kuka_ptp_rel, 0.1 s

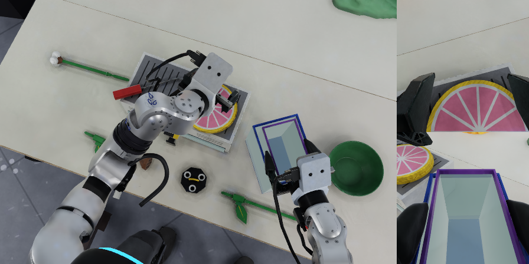R joints -29 -54 8 -18 54 38 16, 348 -113 134, 70 62 -35, 66 -75 -1, 74. L joints -68 20 -10 10 -59 76 43, 418 60 134, 77 -13 -62, -20 -98 -4, 70. Camera 135 -28 827, 24 11 -96, 44 -90 0

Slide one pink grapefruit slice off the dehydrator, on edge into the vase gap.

R: GRIP(73.7)
L: PTP_REL {A1 -1.47, A2 -0.98, A3 1.16, A4 3.34, A5 -0.11, A6 0.24, A7 0.78}
L: GRIP(70.0)
